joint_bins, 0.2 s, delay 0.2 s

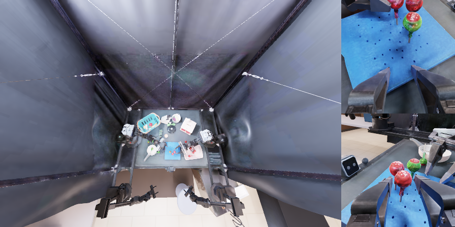R joints 14 28 54 -10 -81 -4, -152 -40 69, -41 91 -4, 91 42 8, 31. L joints -6 11 52 33 -31 -17, -108 61 32, -37 -73 -58, -89 45 -1, 32. Camera -252 44 1246, 44 -3 -90, 0 -100 3

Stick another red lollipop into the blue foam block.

128 127 135 129 121 126 126 128 127 128 129 129 127 128
